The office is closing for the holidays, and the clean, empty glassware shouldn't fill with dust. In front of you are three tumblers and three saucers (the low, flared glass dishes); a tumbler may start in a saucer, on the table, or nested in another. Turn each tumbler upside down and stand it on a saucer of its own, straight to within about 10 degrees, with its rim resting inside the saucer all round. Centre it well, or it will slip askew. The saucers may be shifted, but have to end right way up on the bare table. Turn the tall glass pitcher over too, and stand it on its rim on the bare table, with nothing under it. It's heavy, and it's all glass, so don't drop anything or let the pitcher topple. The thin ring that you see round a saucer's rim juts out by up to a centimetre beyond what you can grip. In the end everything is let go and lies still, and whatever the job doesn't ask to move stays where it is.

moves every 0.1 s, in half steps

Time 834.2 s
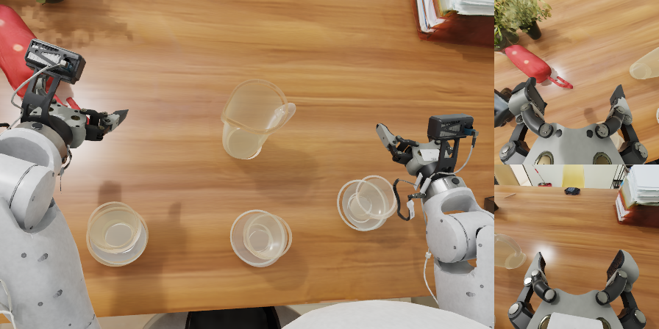C571 R613667331486527595599499515121e629659192 L466665327519560577597502474121e481658212

R500504494498496498500 L512500501500504500500
R497506488494494496500 L524498502498510500500
R496514470485488493500 L556498502498522502500
R493518456479480490500 L579496506498530502500e464492503
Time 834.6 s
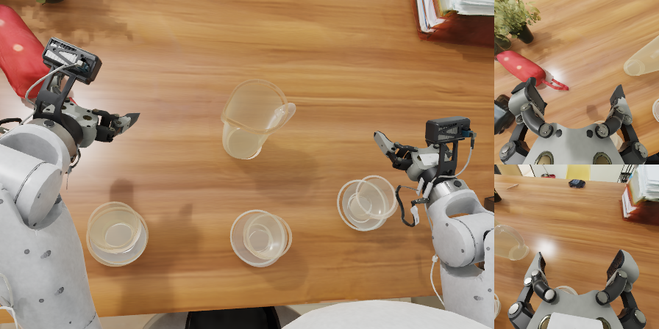C571 R611670327480534592597498522121e632658191 L473664327527561574593502464121e480658213

R493526442475474486500 L607494506494538502500e449488512
R493528434471470484500 L619496505494544506500
R493532430469468482500 L627494508494548504500
R493528430469466482500 L627494508494548504500e452478556
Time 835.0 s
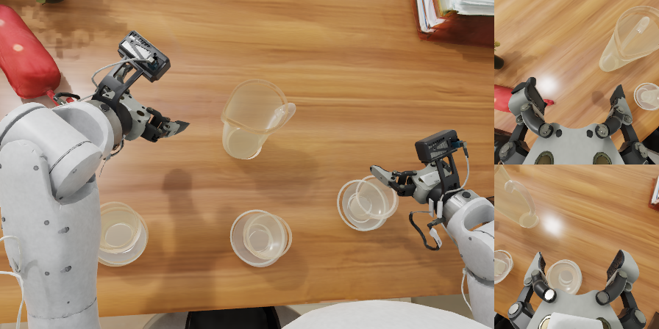C571 R608676313465556575589496544121e643653189 L498663328547565560577502437121e472655220

R493530430469466482500 L625492508496548504500e447472564
R493528432470468480500 L625496504494548506500
R493526442473472484500 L625496506494548504500
R492520450477474488500 L627492508496548504500e493462595
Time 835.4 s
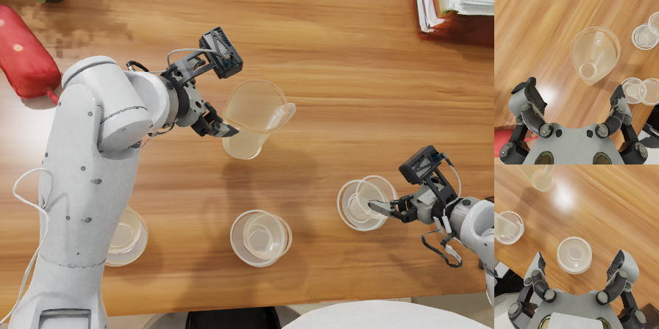C571 R606682299458574552577499564121e652649191 L524663329562569538551501414121e468650235

R498512470487484491500 L611492507496542504500e489458587
R501508482491490493500 L591494507496536504500
R499504490496494496500 L563496507498524502500
L541496505498514502500e491472539
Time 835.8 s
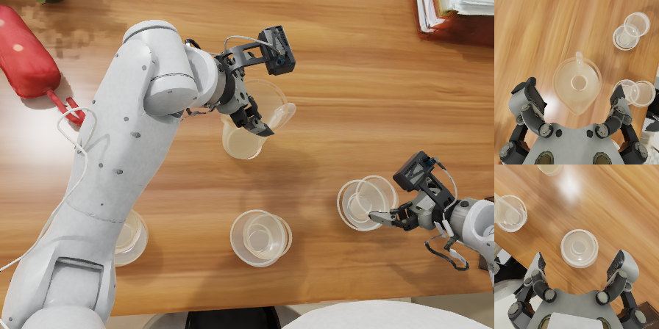C571 R606684296458578546573499569121e655647193 L540662330568570522531500405121e469644248

L518498501498506502500e482478522
hold
hold
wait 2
R500508502 L498508500
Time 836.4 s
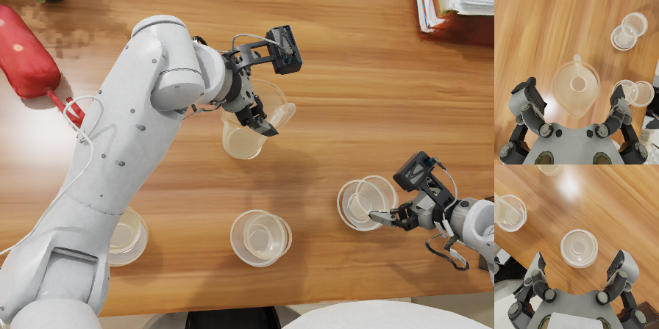C571 R606684296458578546573499569121e655647193 L541662330567571520529500404121e466642250

R500518502 L498518502
R500536502 L498536502500498500500
R500548502 L498548500e475494490
R500552500 L500550496e471492490
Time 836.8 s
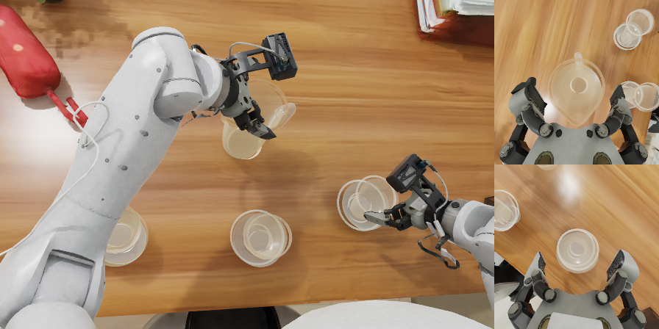C571 R606691297458578546572498569121e655648193 L541668331568570521530500405121e465642249

R500552500 L492550499500498502500
R498536498 L500532498
R498524496 L502524496
R498510498498502502460 L504510498500500500460e488490503
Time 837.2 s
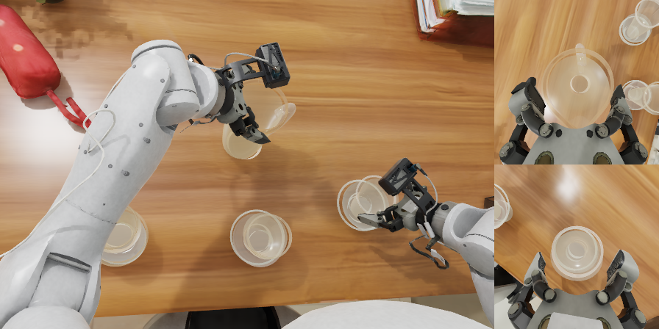C571 R606697297458578546572499569115e653649192 L541674331567570522531500405115e464642247

R498506498498502502460 L502506496498500500460e482486505
R498502498500500500460 L498502498500502502460
R500504498500500500464 L498502500500502502460
R500504498498500500464 L498502500500500500460
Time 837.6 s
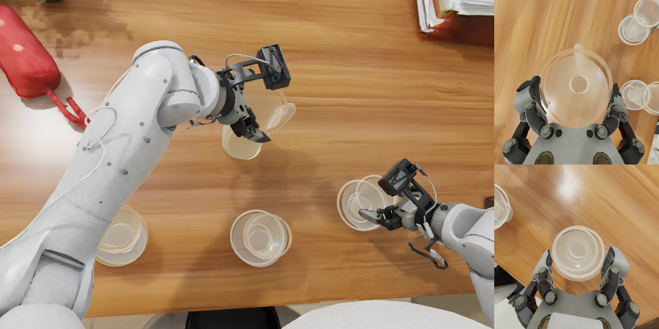C571 R606697297458578546572499569097e653649192 L541674330567571522531500405110e462641248

R500504498498500500464
hold
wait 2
R500492500 L500500500
R500482500
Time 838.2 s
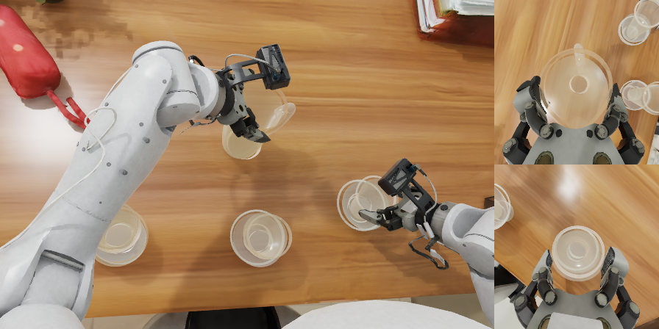C571 R606696296458579545573500569097e653649193 L541674330567571522531500405110e462641248

R498458504 L500496500
R495438512 L500494500
R477440538504494500490 L500490500e485484509
R462450557504490500490 L502486500e483482509
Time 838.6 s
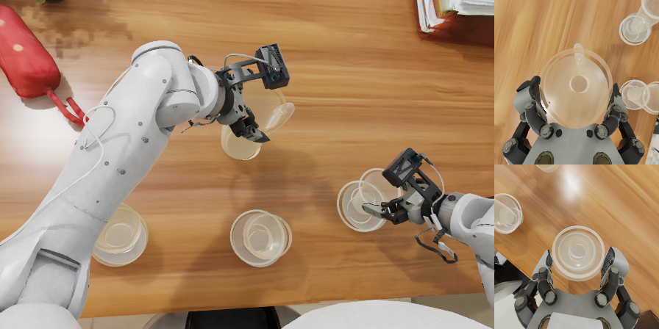C571 R603688300457579543571500570097e654650199 L540674330567571522532499405110e460639249

R440472583504488502490 L502484500
R428492602504484502490 L506480502
R422506602504484502490e470514625 L508478503
R427512596504486500490e467506613 L508476503
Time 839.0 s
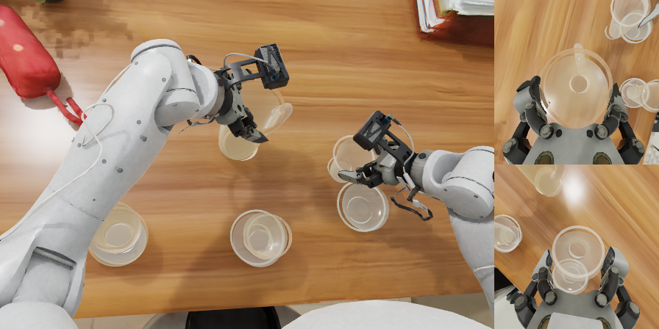C571 R590689317453579539563500577097e649654220 L540674330566572521532499405110e459638249

R447522570502488500490 L510476503
R462526549502492502490 L510476503e491486509
R482524525 L510478503e489486509
R491518509 L508480503
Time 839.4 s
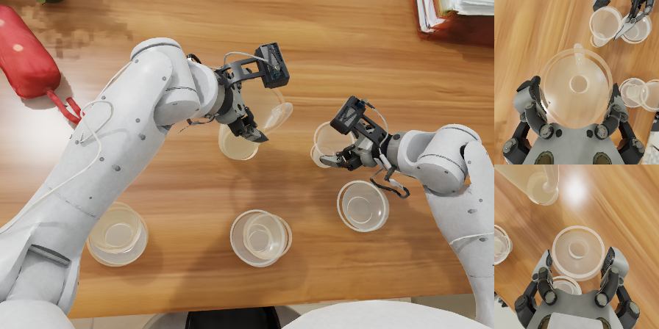C571 R584695325451579538560499580097e645655230 L539674330566572521532499405110e458637250

R496506504 L510480503
R496500502 L510480503
R496496502 L508484503
R496496502 L504490502
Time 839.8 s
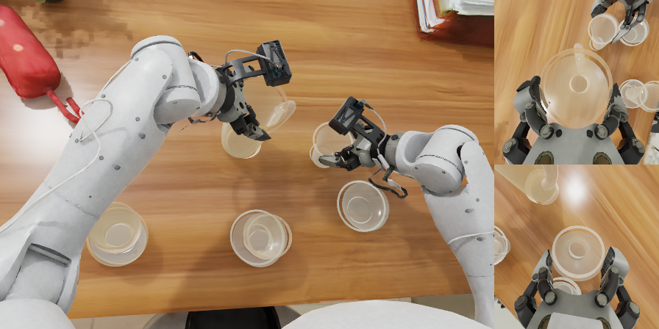C571 R584696325451579537560499580097e644655230 L540672330567571522531499405110e458637250

R496494502 L502494502
R496494502
R498494502
R498496502
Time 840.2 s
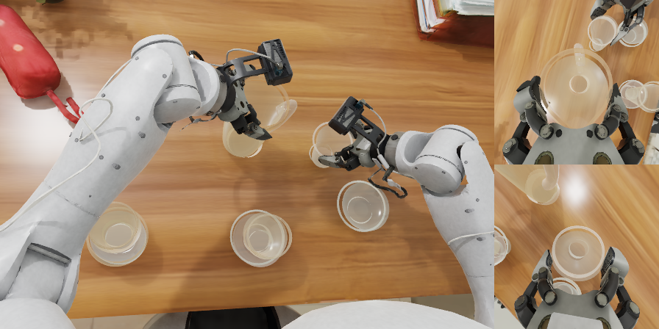C571 R584696325451579538560499580097e644655230 L541671330567571522531500405110e458636250

R498496502
hold
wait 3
R500502500 L498500498500496500490
L494500496500494500490
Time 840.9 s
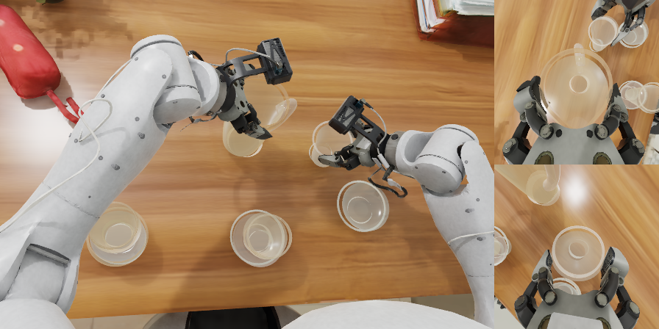C571 R583695326451578538560499580097e644655230 L540671330567571523533499405110e457637249

R500508500 L481502491500486502490
R502512500 L471502488500476502490
R502516498 L460502481500468502490
R500518496 L452504478500460500490
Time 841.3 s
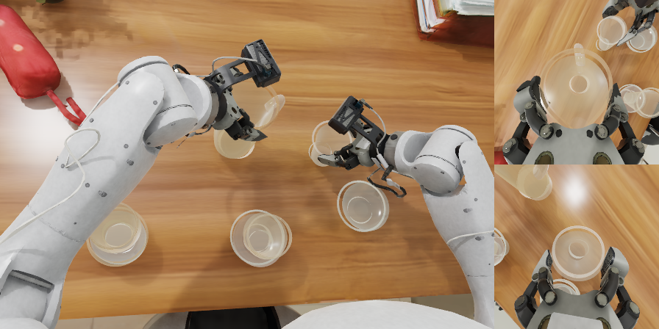C571 R584696326451578538560499580097e644655230 L534670329561571536551500414110e452638242

R500514496 L444504474500454500490
R500512496 L440502471500452500490
R500508496 L435502469498450500490
R500506496 L433502469498450502490
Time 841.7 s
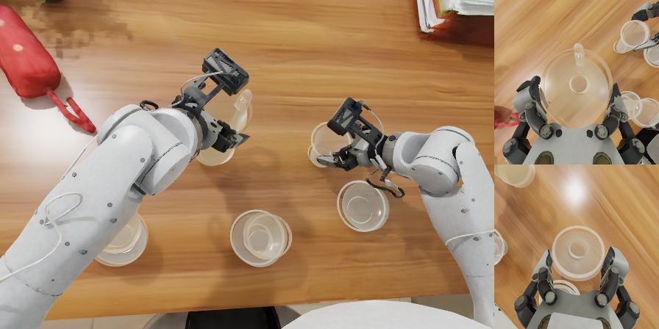C571 R584698326451578538560499580097e644655229 L521670325544571555579499439110e447639228

R500506496500500500525 L429502469500450502490
R500504496500500500525 L429502469500450502490
R500504496500500500521 L426504472500450502490e501510440
R500502498500500500505 L426504472500452500490e508512445
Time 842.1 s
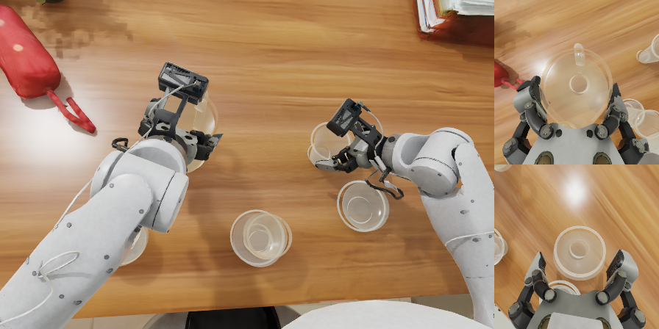C571 R583698326450578538560499580120e644655229 L506670320520571568596500472110e445640216

R502490500 L424502472498452500490
R502478500 L422502472498452500490
R502450504500502502500 L422500476500454500490
R502430506498502504500 L420502476500456502490
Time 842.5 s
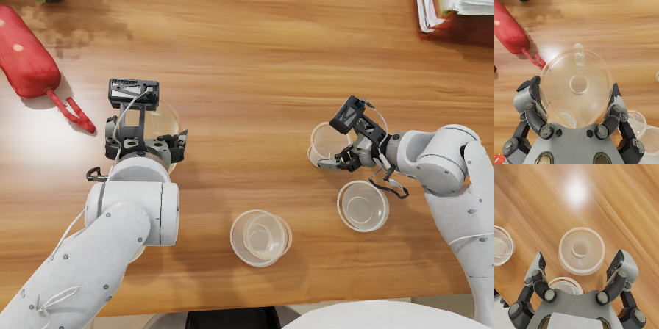C571 R583692325449578537560501580120e644655230 L489670315496571570600499507110e446641209

R497420512495506512475 L420500478500456502490e526518468
R495422514490512521475 L418500482500458502490e538526467
R489434517485518533484 L418500482500460500490
R484446521481520542500e507492515 L417502484500462500490
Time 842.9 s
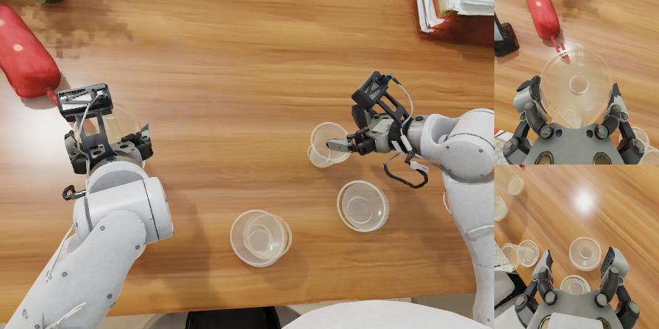C571 R580677327438570535565522573096e643654233 L473670312476571566594499535110e451644204

R486456521477522544500e511490513 L415502487500464500490e539524481
R494458521477522540500 L415502487500466502490e551532482
R492458521477522542500 L415504487500466500490
R485456519477522544500 L415504491500468500490
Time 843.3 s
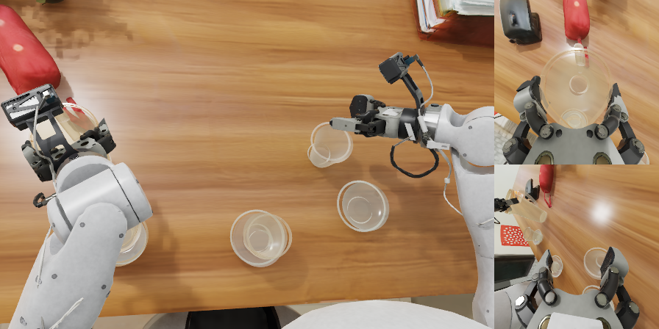C571 R577668331423554535563553556096e642654235 L456671310461571558583499556110e457648201

R483458519477522544500e488506497 L419502494500472502490e540524501
R483458517477522544500e490506495 L425500496500478502490e554530504
R487462517475522542500 L444502496500482500490
R485460517475522544500 L452502496500484500490
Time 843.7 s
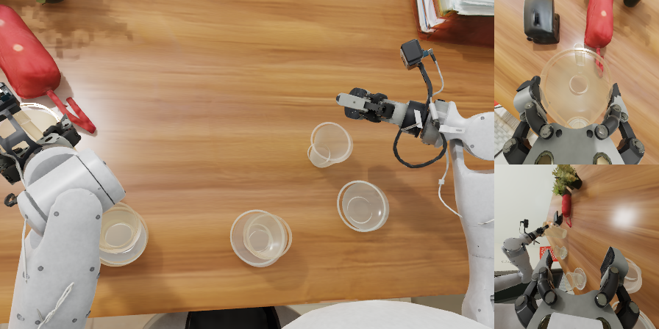C571 R574659334415534540549580536096e638656234 L443672310453571552574500567110e464652202

R483460517478522546500 L468498499502490502490e537518509
R483460517478522546500 L480498498500494502490e549520506
R483460517476520546500 L492498499
R483456515475520544500 L494498498
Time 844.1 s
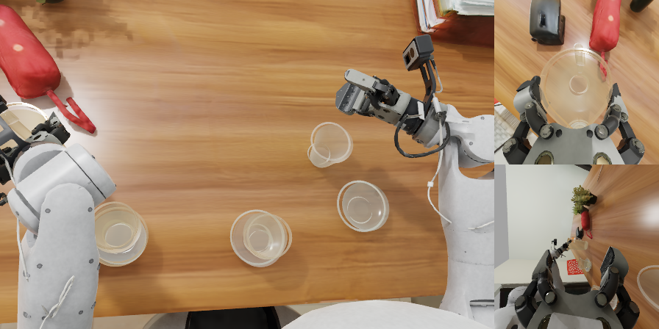C571 R571650338414514549524596514096e628660231 L439672310451571550572500570110e470655204

R485460515479520540500 L498498498e524508502
R485464513483518537500 L498498498e532510503
R489476509488512525500 L498496500
R492484505491508517500 L496494500
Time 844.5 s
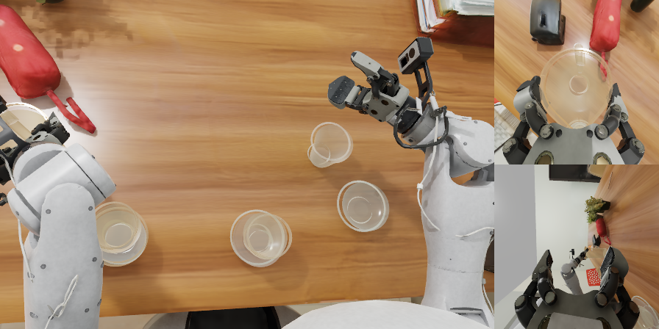C571 R568644341418501557503600502096e619662228 L439672310451571550571500570110e473656204

R498492502497504508500
Le518506501
Le518506501
hold
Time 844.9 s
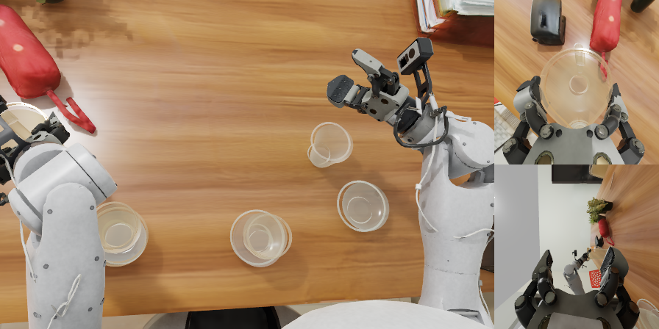C571 R568643341418500558501600501096e618662228 L439672310451571550571500570110e474656205

hold
hold
hold
hold
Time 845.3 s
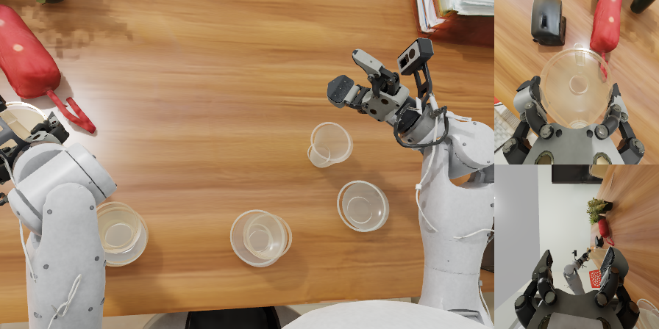C571 R568643341419500558501600501096e618662228 L439672310451571550571500570110e474656205

hold
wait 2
L500506500
L500512500
L500512498
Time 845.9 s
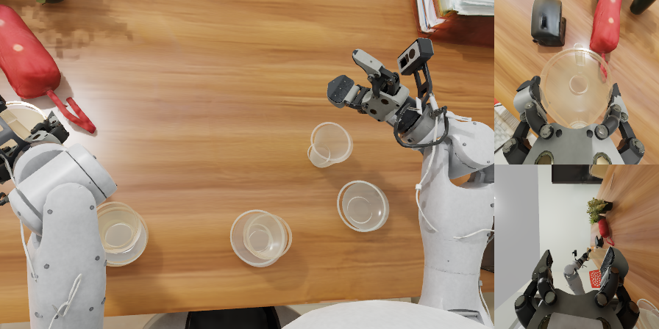C571 R568643341419500558501600501096e618662228 L439672310450571550571500570110e475656205

L502514496
L500512498e520504498
L500514498e522506498
L500514500
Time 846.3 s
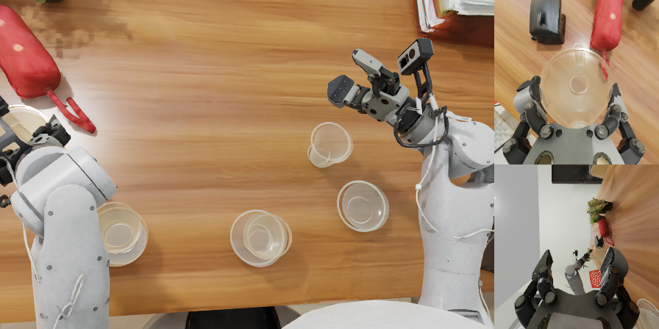C571 R568643341419500558501600501096e618662228 L439674310451571550571500570110e478657204

L500510500
L500512500
L502514498
L502518498
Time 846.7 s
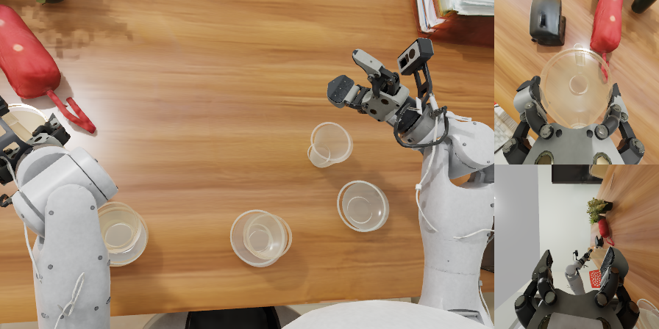C571 R568643341419500558501600501096e618662228 L438674310450570551571500570110e478657204

L504518496
L504518494
L506518494
L506518494
L506518494
L506518494
L500500500500500500490
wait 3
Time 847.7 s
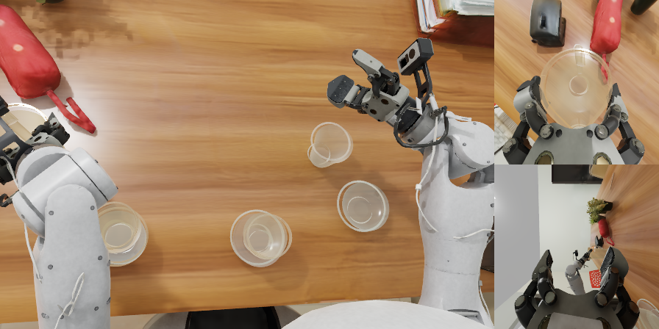C571 R568643341419500558501600501096e618662228 L438674310449569551571500570110e478657204

L500502500500500500514
L500502500500500500512
L502502500500500500510
L502504498
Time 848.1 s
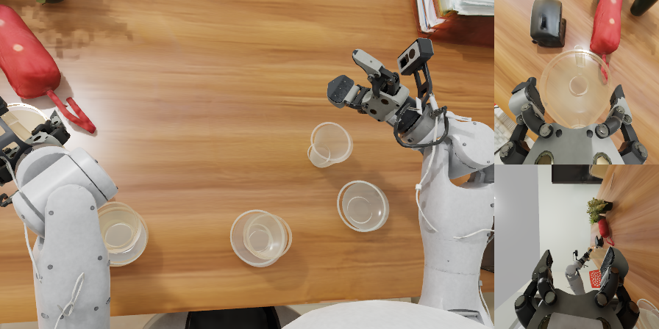C571 R568643341419500558501600501096e618662228 L438674311449569552571500570120e478657204

L502504498
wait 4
L500490502
L498480502502500502500
L494450506506502506500
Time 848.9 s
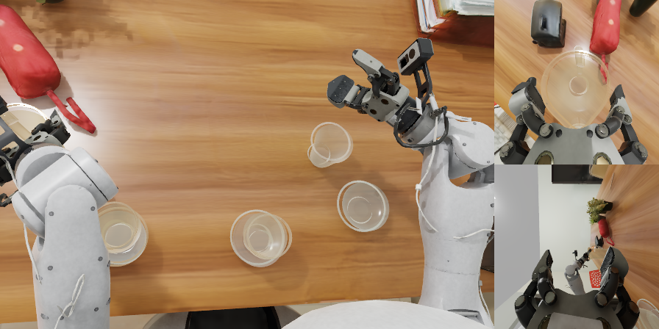C571 R568643341419500558501600501096e618662228 L438672310449569552571500570120e478657204

L494430506507502508500
L513426511509510509500
L535436513511520507500e504500494
L571464510510536505500e511498467
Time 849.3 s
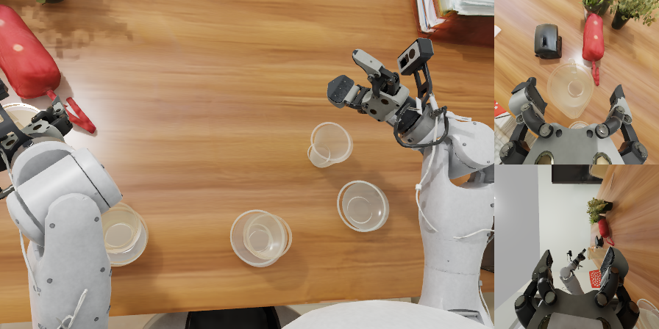C571 R568643341419500558501600501096e618662228 L443659313452562562579499561120e476656204

L593484509508546503500
L607502506504552502500
L609502506506554504500
L611506503506552504500
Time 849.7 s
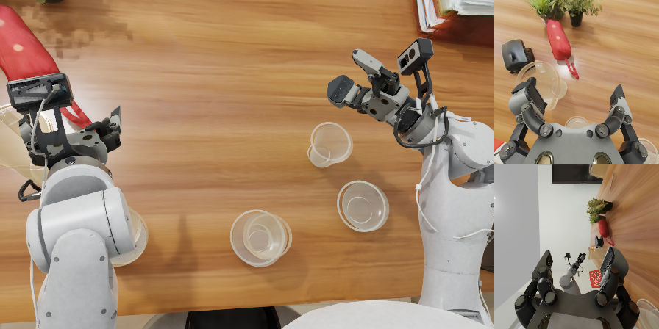C571 R568643341419500558501600501096e618662228 L466658315479557579596499527120e475654193

L610508501504552502500
L589520483498554502500
L565528465494552504500
L523546434485548509500
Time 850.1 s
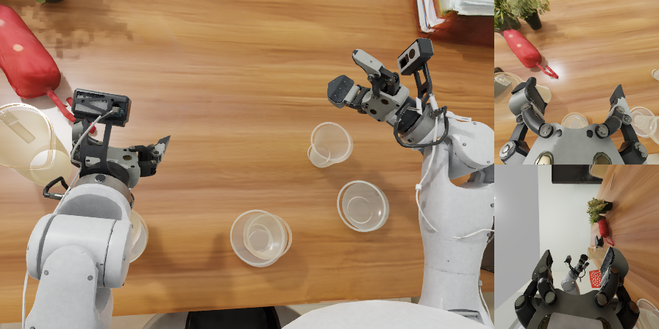C571 R568643341419500558501600501096e618662228 L484662310510559580599500487120e469649185

L499558410479546510500
L478568395475544512500e456436429
L471572388473546512500
L468568398475540510500
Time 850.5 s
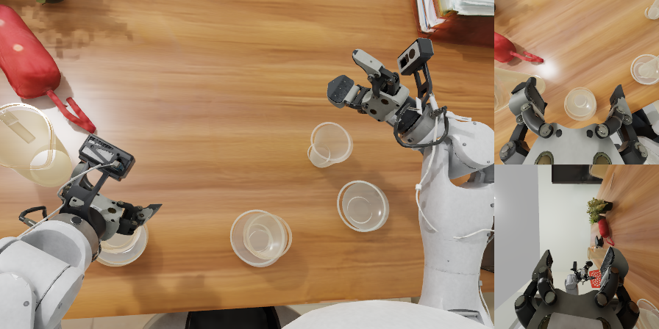C571 R568643341419500558501600501096e618662228 L482675289532572562588502453120e460637172

L473560410479534510500
L481542437485522507500
L487526461488514505500
L495512482496508502500
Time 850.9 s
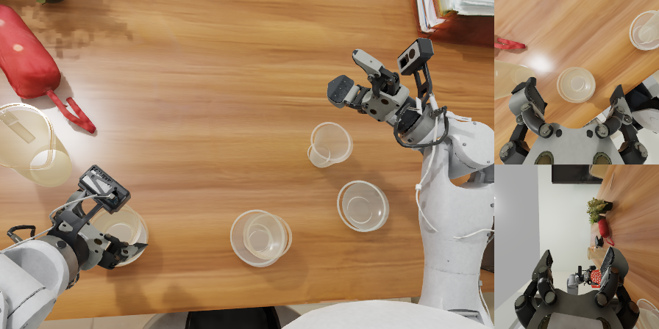C571 R568643341419500558501600501096e618662228 L479683278537579549580500440120e455630168

L494504494
hold
hold
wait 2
L500510500
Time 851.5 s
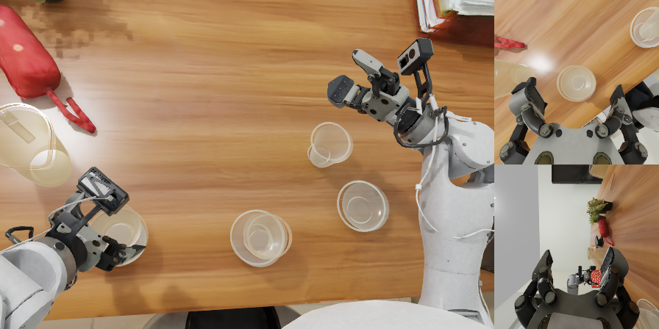C571 R568643341419500558501600501096e618662228 L479683278537579549580500439120e455629168

L502520500
L504536500
L504546500
L504550500
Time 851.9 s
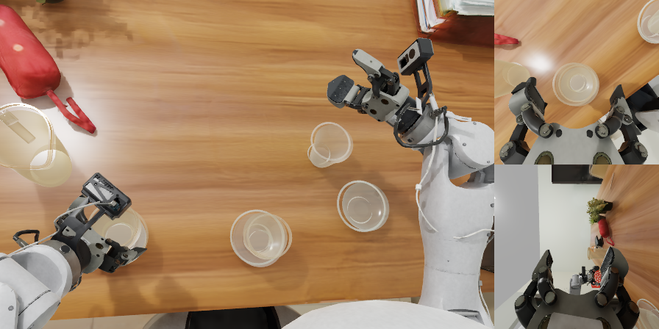C571 R568643341419500558501600501096e618662228 L479691277537579549580500439120e457631168

L504548500
L504534502e492500507
L502520502e488496505
L500508500498500500460
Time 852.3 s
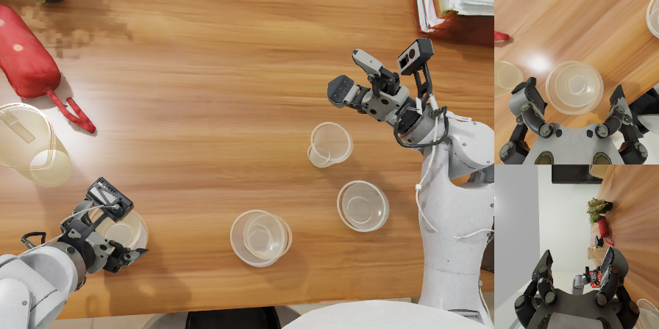C571 R568643341419500558501600501096e618662228 L479697277537579549580500440114e456632169

L500504500498500500460
L500500502500500502460
L500500502500500502466
L500500500500500500466
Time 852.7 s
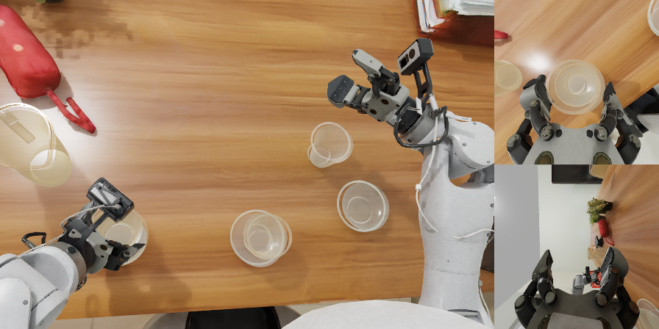C571 R568643341419500558501600501096e618662228 L479697277537579548580500440096e456632169

L500500500500500500466
hold
L500490500
L500480500
L502454504
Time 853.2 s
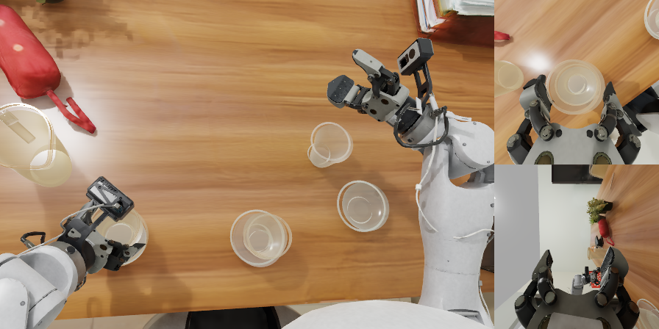C571 R568643341419500558501600501096e618662228 L480694277537580548580499440096e456631169

L502436506500500498490
L516428519499496488490
L526428530496492480490
L546436551494490468490
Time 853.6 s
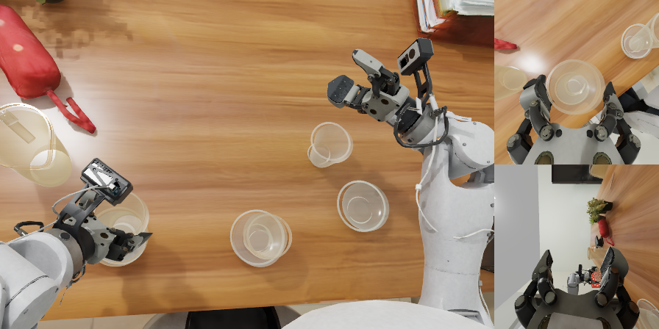C571 R568643341419500558501600501096e618662228 L484681281544576547582487444096e452631173

L559444566491486461490
L566452571486484455490
L570452573488486453490
L570454575488484453490
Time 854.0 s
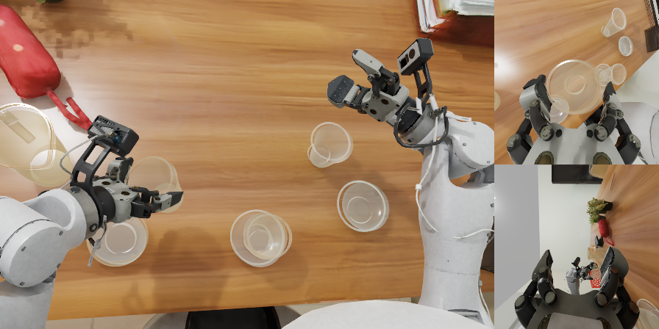C571 R568643341419500558501600501096e618662228 L498671295562563547578455457096e450639187

L572454575488484451490
L572454573488484451490
L572454573486484451490
L572452573488484451490
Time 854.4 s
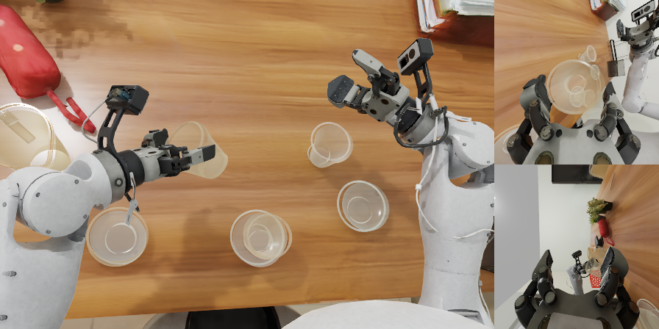C571 R568643341419500558501600501096e618662228 L512663309575544549561426473096e458648201

L572450573488482451490
L572452573486482451490
L572450573488484451490
L572450573488484451490e592530549
